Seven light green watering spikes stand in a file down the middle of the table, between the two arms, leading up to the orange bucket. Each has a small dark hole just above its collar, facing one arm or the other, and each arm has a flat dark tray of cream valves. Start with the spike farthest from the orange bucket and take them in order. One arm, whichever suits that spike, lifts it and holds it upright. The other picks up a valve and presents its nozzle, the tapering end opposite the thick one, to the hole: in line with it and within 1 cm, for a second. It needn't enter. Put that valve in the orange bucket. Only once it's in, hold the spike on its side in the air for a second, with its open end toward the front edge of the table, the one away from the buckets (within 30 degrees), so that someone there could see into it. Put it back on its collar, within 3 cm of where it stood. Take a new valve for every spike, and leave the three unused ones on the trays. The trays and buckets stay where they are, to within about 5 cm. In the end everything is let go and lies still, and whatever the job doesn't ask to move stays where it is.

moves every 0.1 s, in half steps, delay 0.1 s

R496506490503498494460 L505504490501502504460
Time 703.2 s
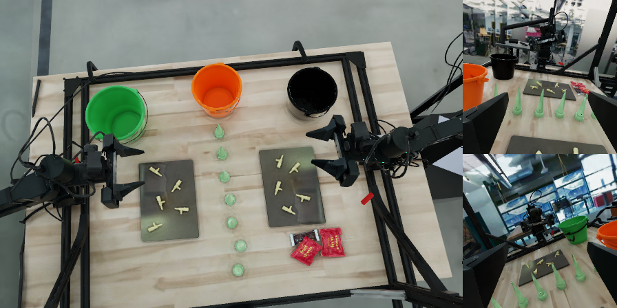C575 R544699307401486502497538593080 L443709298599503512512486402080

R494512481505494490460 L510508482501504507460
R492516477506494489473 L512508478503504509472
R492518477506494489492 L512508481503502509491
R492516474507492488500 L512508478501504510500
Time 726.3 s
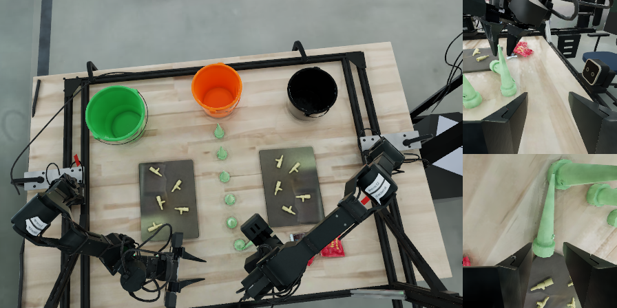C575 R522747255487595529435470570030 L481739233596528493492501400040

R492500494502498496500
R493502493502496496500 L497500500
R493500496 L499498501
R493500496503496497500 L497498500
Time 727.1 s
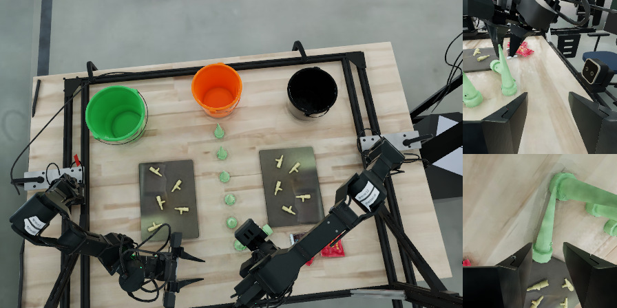C575 R519747253491595531431472566030 L480739233596528493492501400040

R492500494503496497500
R493500496
hold
hold
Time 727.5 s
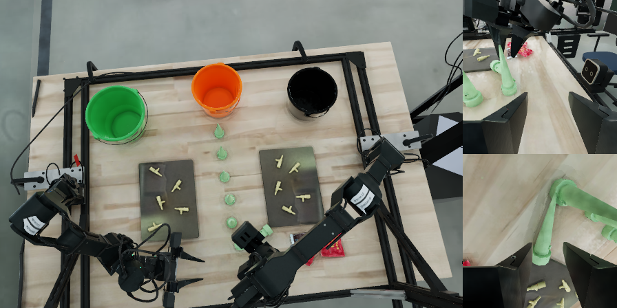C575 R518746252492595532429472565030 L480739233596528493492501400040

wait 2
R500510503501502499500
R498520507501504499500
R497524511501506499500
R497524511500506500500
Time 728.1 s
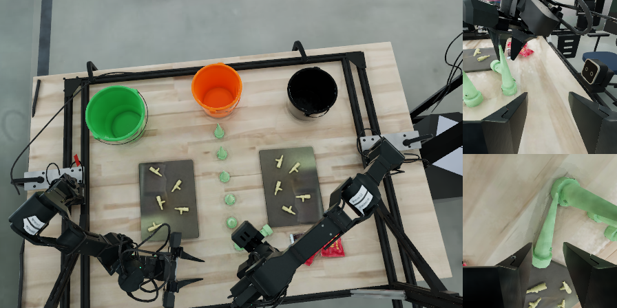C575 R518749253492594532430472565030 L480739233596528493492501400040

R498522510
R498522510500504500500
R497522508
R498522507
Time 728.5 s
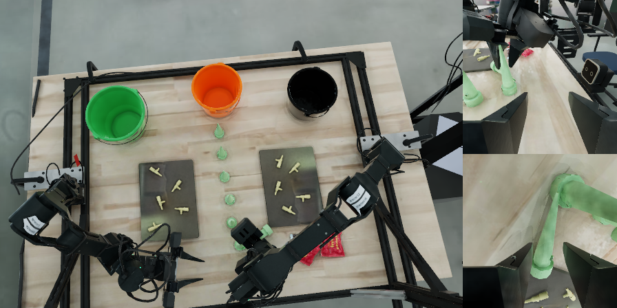C575 R518754256494594533432472568030 L480739233596528493492501400040

R498520507
R500514506
R498508504500500500470
R499504501500500500470
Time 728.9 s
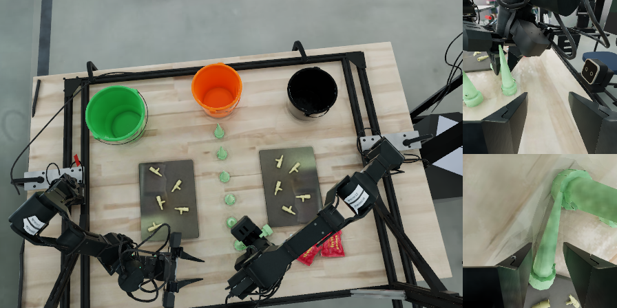C575 R518757257494594533432472568019 L479739233596528493492501400040

R499500501500500500482
R500500500500500500484
R501502501501500499484
R500502500500500500484
R500490500
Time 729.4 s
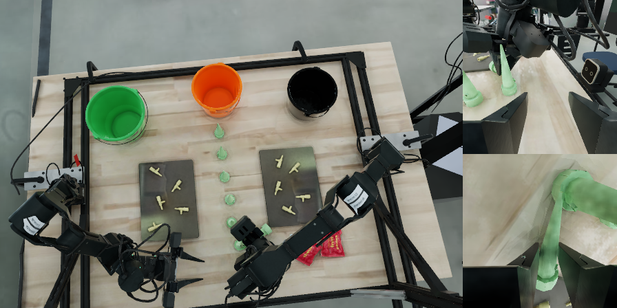C575 R517757257494594533432472568017 L479739233596528493492501400040

R501482501
R501474501
R501472501
R500474500
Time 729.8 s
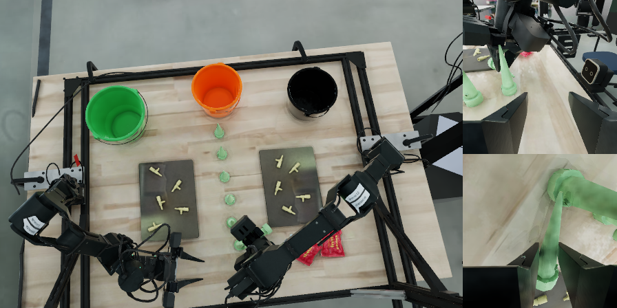C575 R517753257493594532432472568017 L479739233596528493492501400040

R500474500
R500474500
R500472500
R500472500
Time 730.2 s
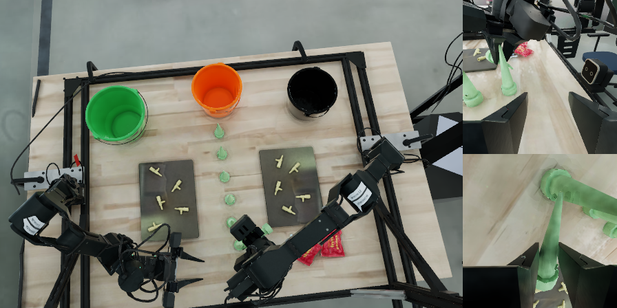C575 R517748256493594532432472568017 L479739233596528493492501400040

R501474501
R501474501
R500472500
R500482500
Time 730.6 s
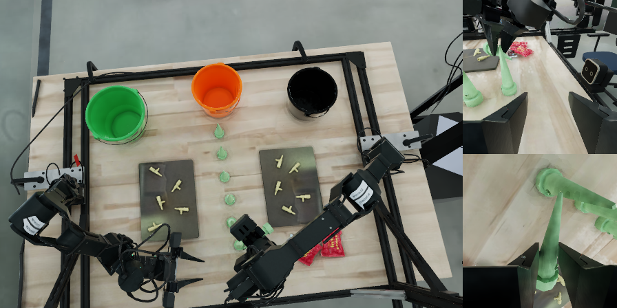C575 R517743256493594532432472568017 L479739233596528493492501400040

R500494500
hold
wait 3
R493502493498500516490
R488500484496500531490
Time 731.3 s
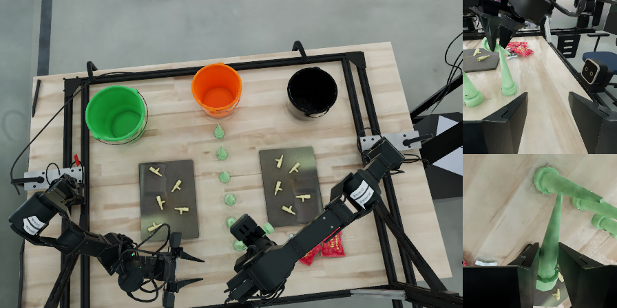C575 R517742257492594533432470568017 L479739233596528493492501400040

R485502478493500539490
R485500481492502538490
R485500481490502539490
R485500481490502539490
